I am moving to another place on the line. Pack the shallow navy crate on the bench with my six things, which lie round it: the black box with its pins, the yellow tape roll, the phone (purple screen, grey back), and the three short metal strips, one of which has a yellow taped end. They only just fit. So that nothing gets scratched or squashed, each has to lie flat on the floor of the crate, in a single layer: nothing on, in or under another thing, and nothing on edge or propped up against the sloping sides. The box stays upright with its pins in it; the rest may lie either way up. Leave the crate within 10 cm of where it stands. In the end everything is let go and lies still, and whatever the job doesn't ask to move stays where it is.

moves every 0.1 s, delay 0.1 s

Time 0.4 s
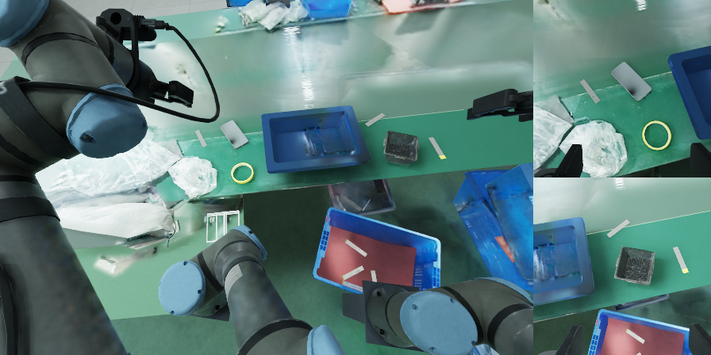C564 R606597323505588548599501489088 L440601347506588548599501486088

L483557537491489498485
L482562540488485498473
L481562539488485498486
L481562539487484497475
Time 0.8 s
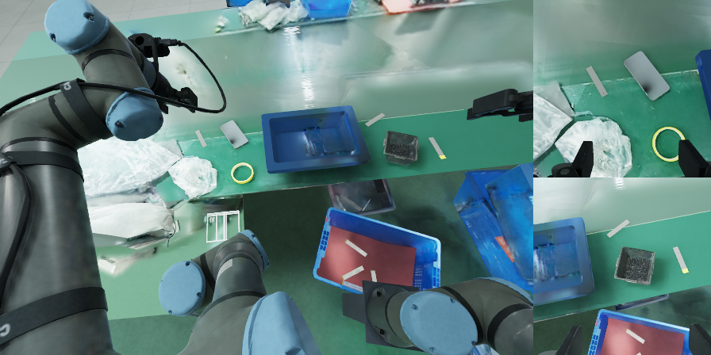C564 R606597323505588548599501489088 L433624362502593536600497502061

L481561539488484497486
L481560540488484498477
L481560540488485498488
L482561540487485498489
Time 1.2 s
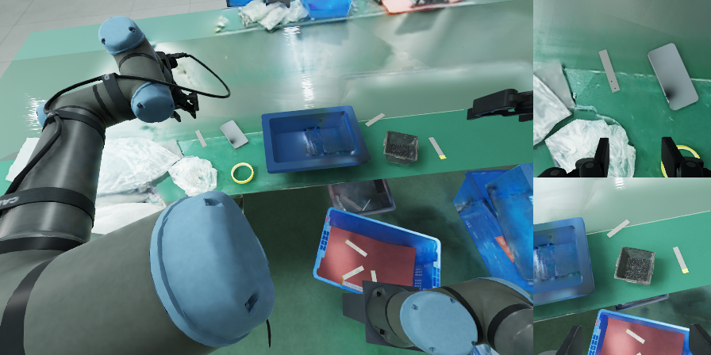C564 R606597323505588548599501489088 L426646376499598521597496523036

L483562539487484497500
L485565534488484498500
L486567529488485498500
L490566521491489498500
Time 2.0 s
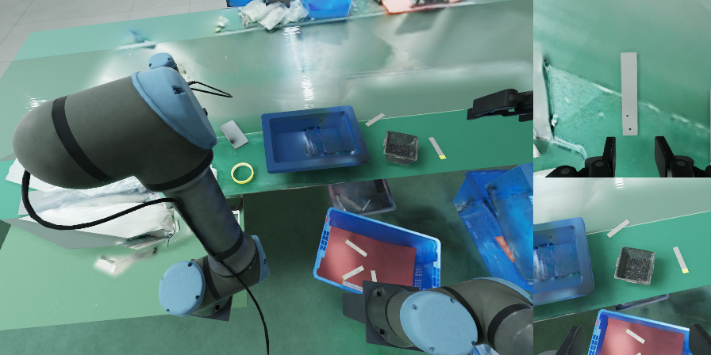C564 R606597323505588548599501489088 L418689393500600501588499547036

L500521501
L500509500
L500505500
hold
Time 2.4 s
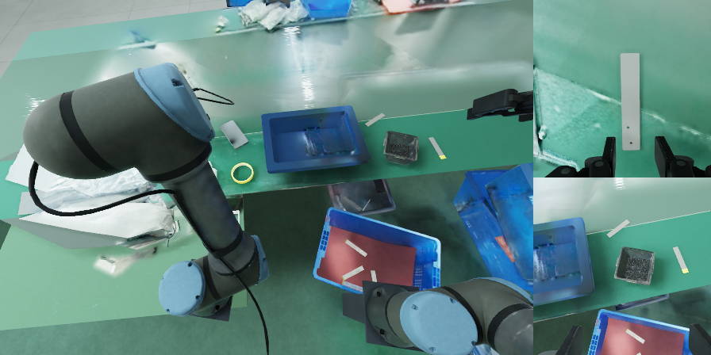C564 R606597323505588548599501489088 L418694393500600500588499547036

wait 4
L497501505
L493501511
L489510518
L488518519
L491522513
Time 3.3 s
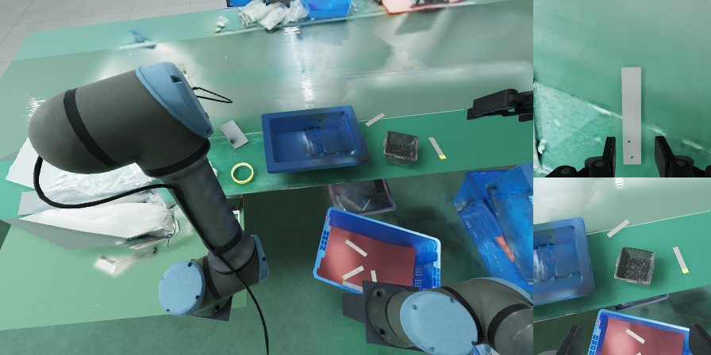C564 R606597323505588548599501489088 L415698398501600500588499547036

L495518507
L499511502
L500508500
L500503500
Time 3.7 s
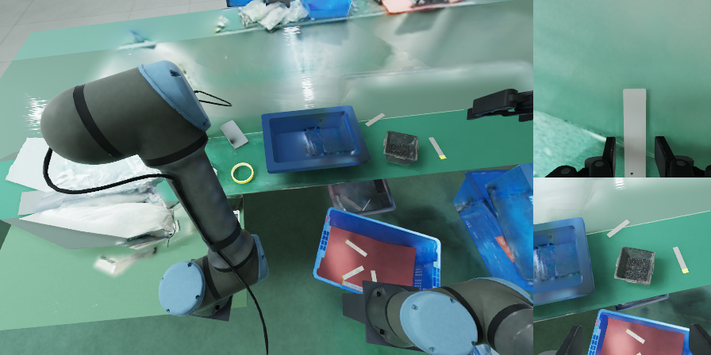C564 R606597323505588548599501489088 L414703400500600500588499547036

hold
hold
hold
hold
L500499500499500500464
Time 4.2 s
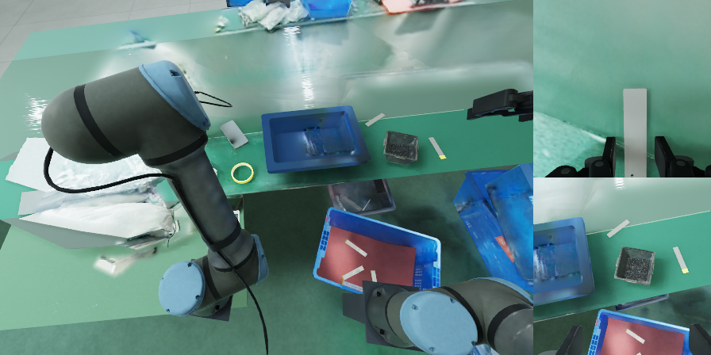C564 R606597323505588548599501489088 L414703399501600500588499547036

L500499500499500500464
L500500500499500500465
L500500500500500500481
L500500500500500500482
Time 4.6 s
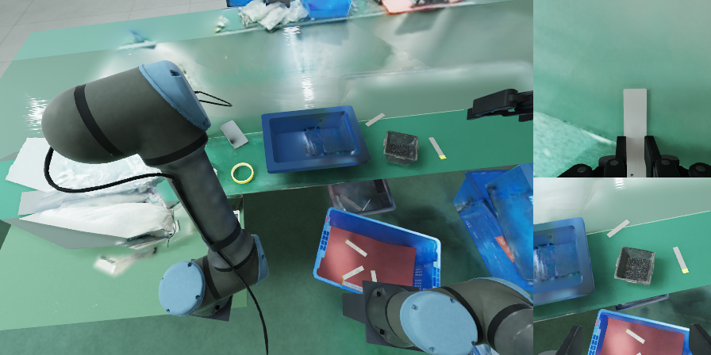C564 R606597323505588548599501489088 L414703399501600499588500547018

L500500500500500500482
L500500500500500500482
L500494500
L500487500
L501467500
L502452500
L517439496501497501490
L533438491501495501490
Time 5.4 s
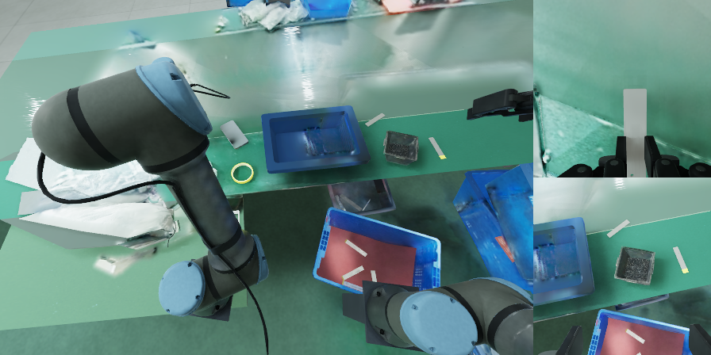C564 R606597323505588548599501489088 L415689399501600499588500548018

L554448484500492500490
L564462479500492500490
L574478477500491500490
L576485476500491500490
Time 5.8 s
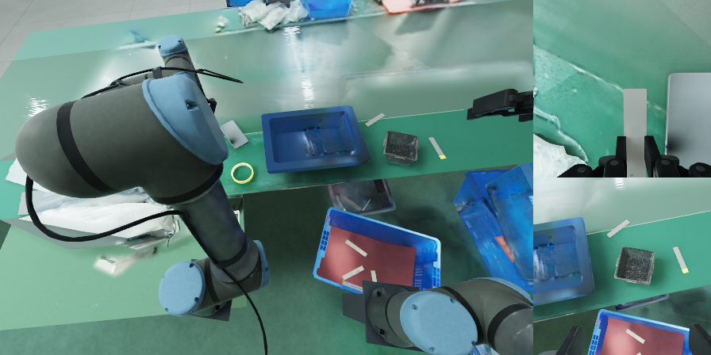C564 R606597323505588548599501489088 L434674394500600500583500555018

L577493476500490500490
L577496475500490500490
L577498475500490500490
L576498476500491500490
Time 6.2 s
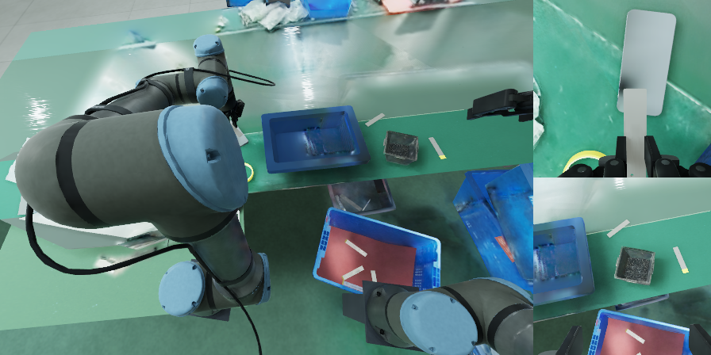C564 R606597323505588548599501489088 L465672384500600500575500566018

L576499476500491500490
L577499476500491500490
L574500476500491500490
L571501477500492500490
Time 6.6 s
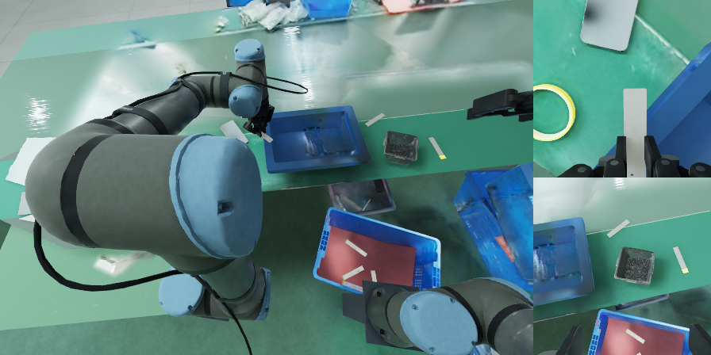C564 R606597323505588548599501489088 L489672376500600499568500573018

L558505482500495500490
L548508486
L529510492
L518510495
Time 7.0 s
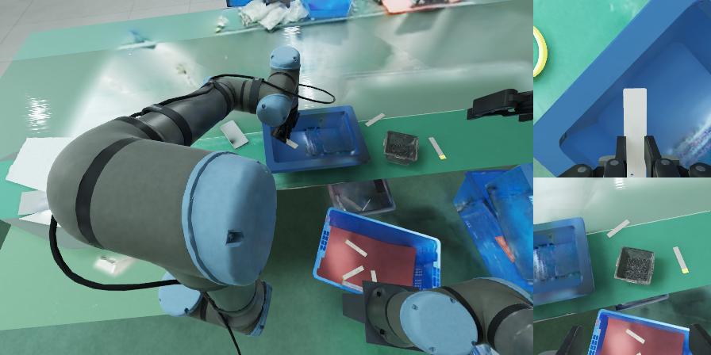C564 R606597323505588548599501489088 L511674369500600499564500577018

L506507499
L502504498
hold
hold
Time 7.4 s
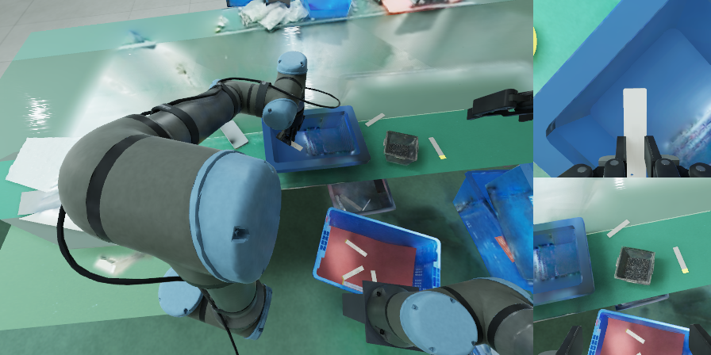C564 R606597323505588548599501489088 L512676369500600499564500577018

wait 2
L500505500
L500511500
L501527500
L501538500
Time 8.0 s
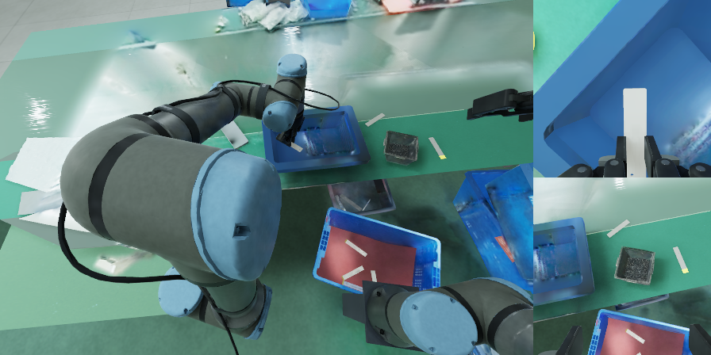C564 R606597323505588548599501489088 L512678369500600500564500577018

L501546500
L500545499
L500538499
L500530499
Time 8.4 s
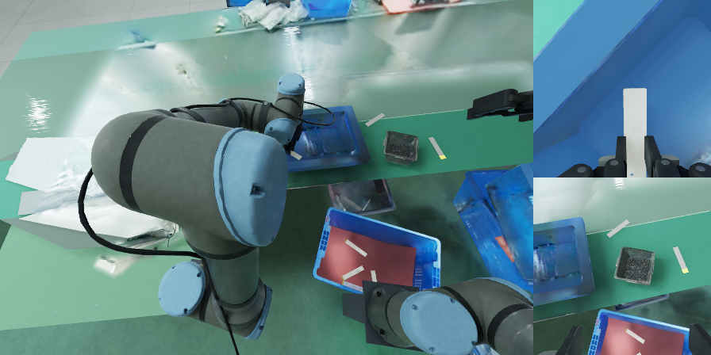C564 R606597323505588548599501489088 L512693369500600500564500577018

L501519500
L500514499
L500507499
L500505499
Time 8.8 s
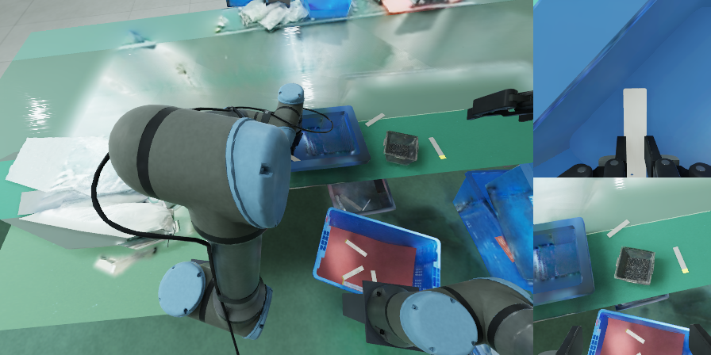C564 R606597323505588548599501489088 L512700369500600500564500577018

L500502500500500501514
L500502500500500501508
L500501500500500500508
hold
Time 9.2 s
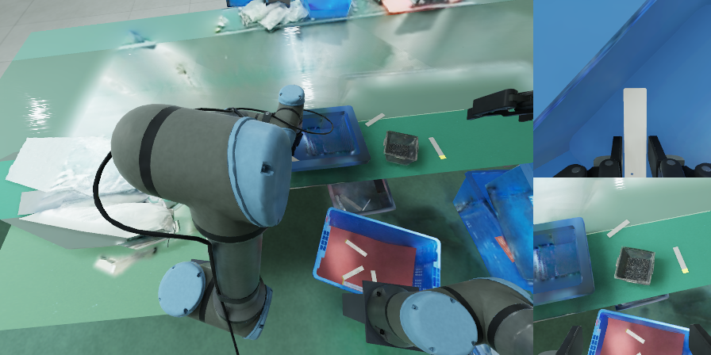C564 R606597323505588548599501489088 L512701369500600500564500577025

hold
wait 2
L500493499
L500485499
L500464500
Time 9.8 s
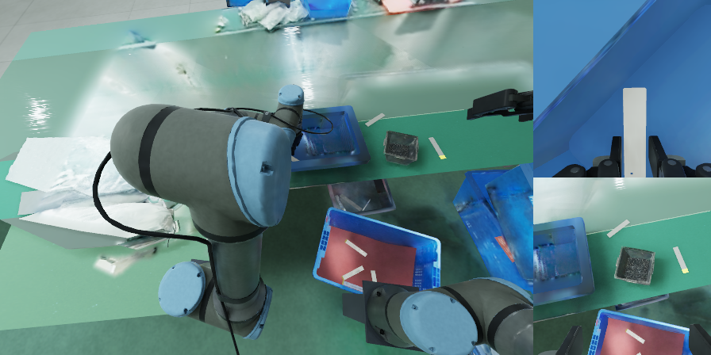C564 R606597323505588548599501489088 L512700369500600499564500577026

L501448502
L495439505
L488442507500501500500
L466456519500504500519
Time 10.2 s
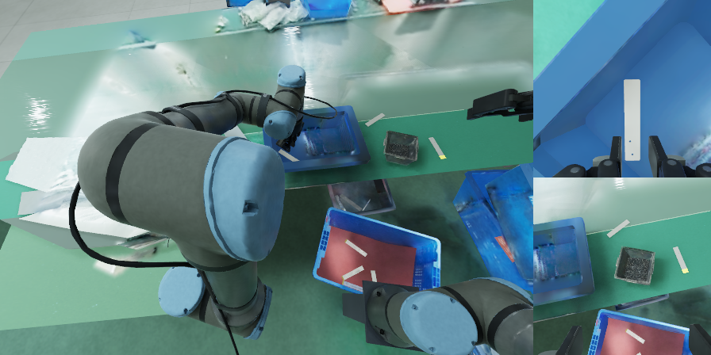C564 R606597323505588548599501489088 L510680370500600499564500577026

L449468529500507500519
L434485537501510500540
L431492538501511500527
L429499539501511500540
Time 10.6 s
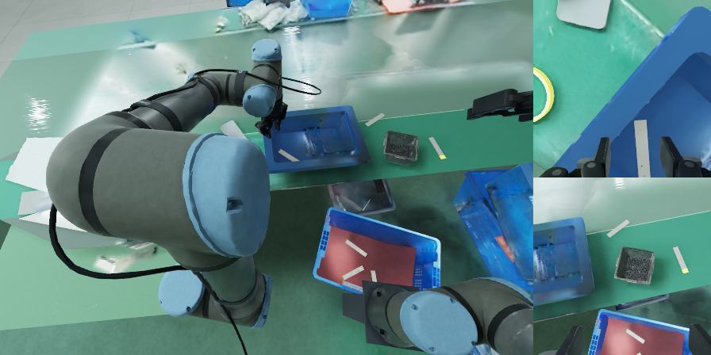C564 R606597323505588548599501489088 L490672381500600500572500569056

L429502540500511501530
L431511538500511501519
L432518537500511500507
L443534531500509500500
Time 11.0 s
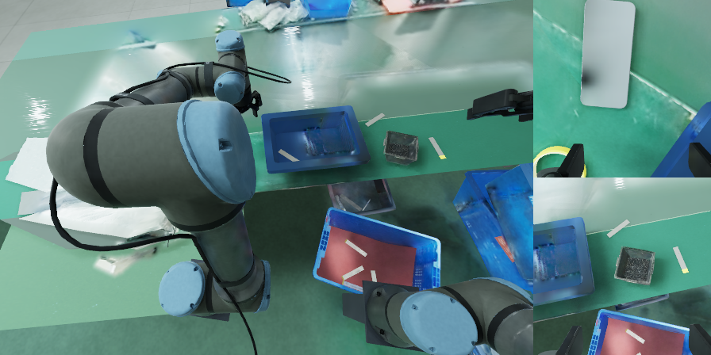C564 R606597323505588548599501489088 L465676395500600500581500559086

L452544527500507500500
L472549516500504500500
L483546509
L496533502
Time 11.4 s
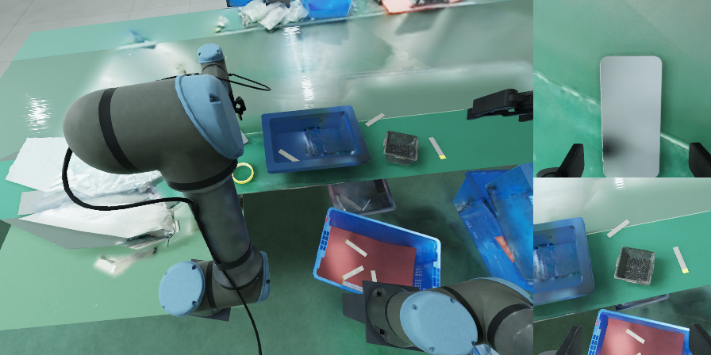C564 R606597323505588548599501489088 L452689402500600500584500554086

L498523500
L500510499
L500505500
hold
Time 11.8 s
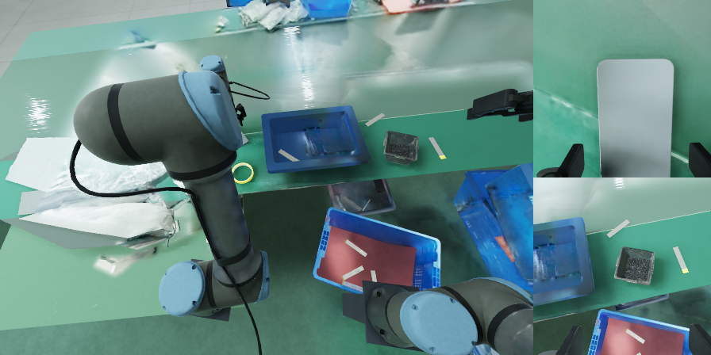C564 R606597323505588548599501489088 L452697402500600500584500554086

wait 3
L500505500
L500509500
L500515501
L501518500
L501516499
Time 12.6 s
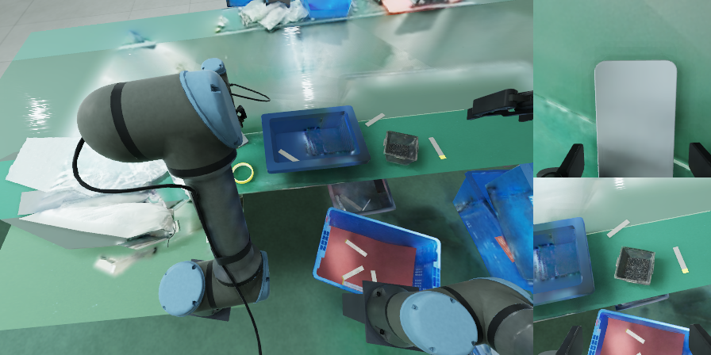C564 R606597323505588548599501489088 L451701403500600500584500554086

L501511499
L500505499
L500503500
L500501499500501500460
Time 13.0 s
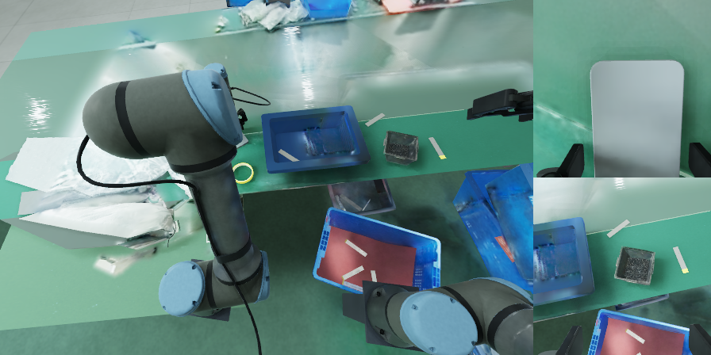C564 R606597323505588548599501489088 L452704403500600500584500553086

L500501500500501500460
L500501500500501500460
L500501500500500500460
L500501500500500500460
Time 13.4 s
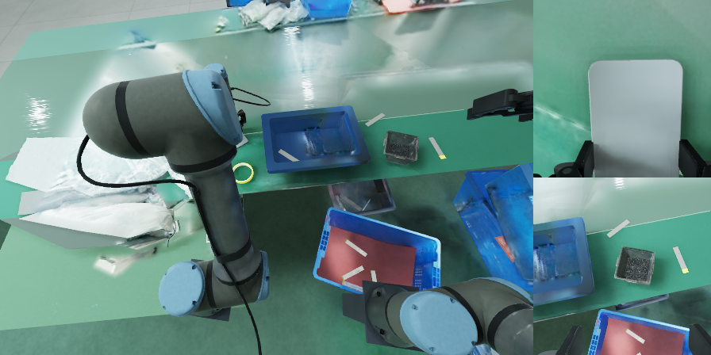C564 R606597323505588548599501489088 L452704403500600500585500553070

L500501500500500500460
L500494500
L500487500
L501466499
L502450500500501500490
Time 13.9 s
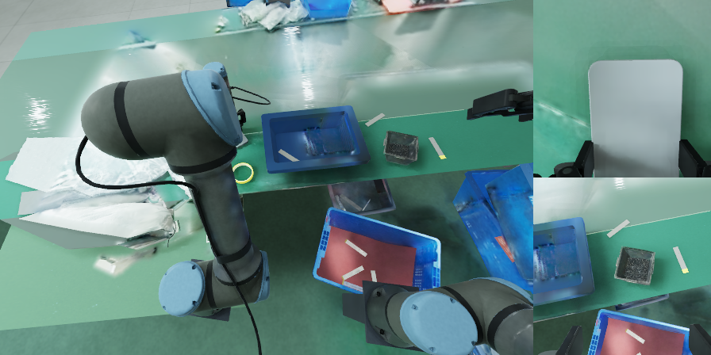C564 R606597323505588548599501489088 L452702402500600499585500553070

L518437497500505500490
L534436493500509500490
L556448487501514500490
L566461484501515500490
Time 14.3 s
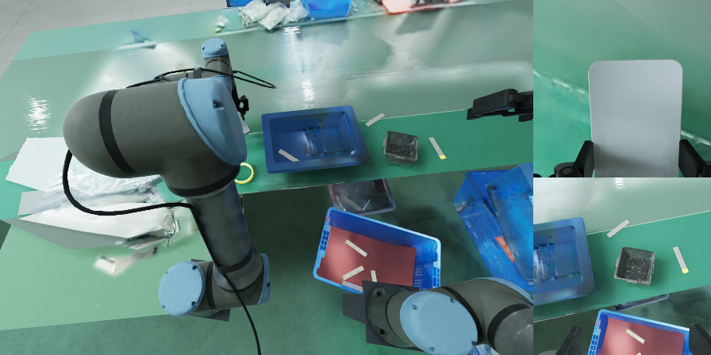C564 R606597323505588548599501489088 L462679400500600499589500545070

L576479482501516500490
L578485481500516500490
L580493481500516500490
L579495481500516500490
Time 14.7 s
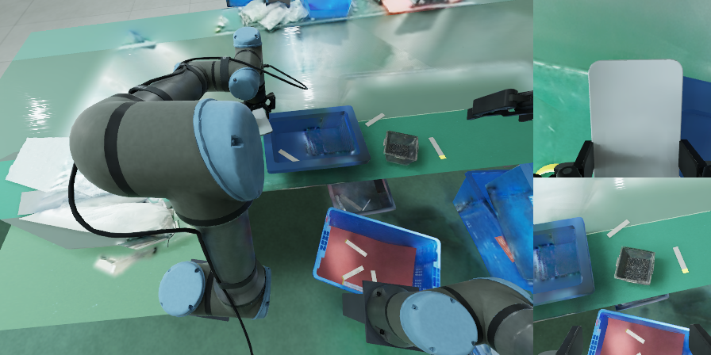C564 R606597323505588548599501489088 L490673393500600499597500525070

L579500481500516500490
L579501480500516500490
L576508481500514500490
L571515482500512500490
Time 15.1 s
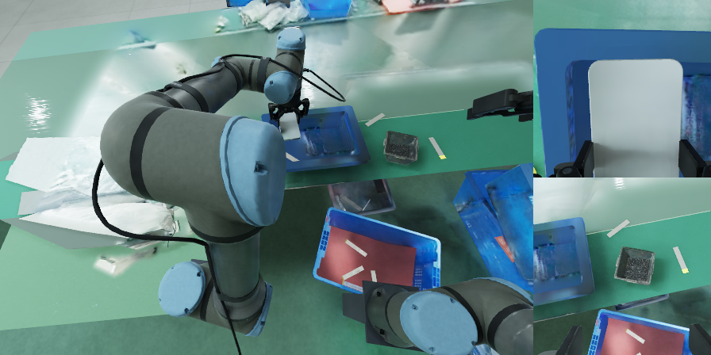C564 R606597323505588548599501489088 L518673386500600499600500506070

L550528488500507500490
L533534493501504500490
L512530497
L506522498
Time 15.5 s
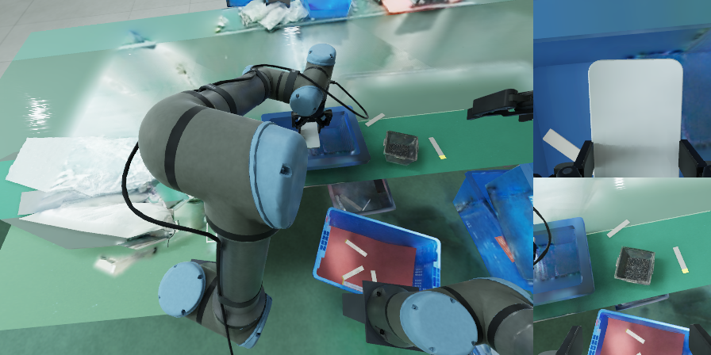C564 R606597323505588548599501489088 L533684382500600500600500499070

L499510499
L500505500
hold
hold
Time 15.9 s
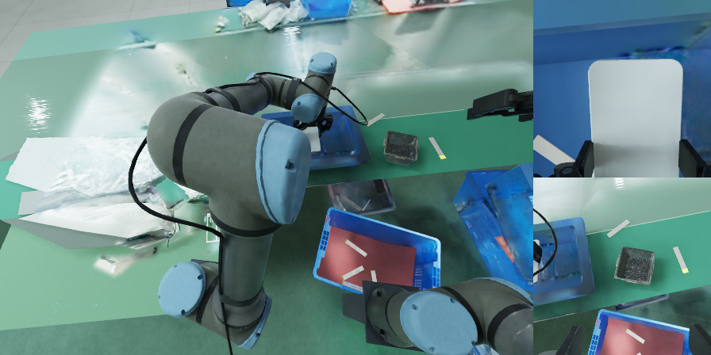C564 R606597323505588548599501489088 L532686382500600500600500499070

hold
L500505500
L500510500
L500523499
L499532499
L499533498
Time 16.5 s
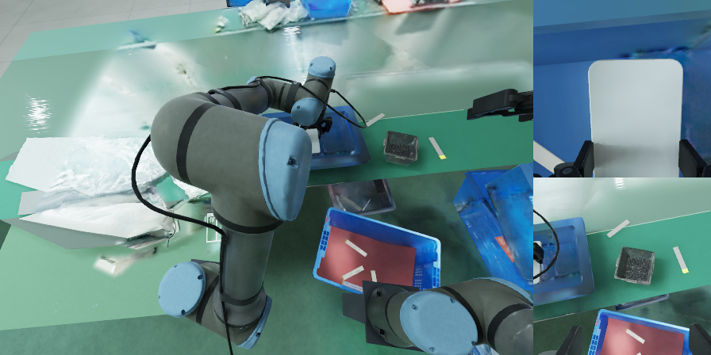C564 R606597323505588548599501489088 L533693382500600500600500499070

L499528499
L500518499
L500513499
L500506499
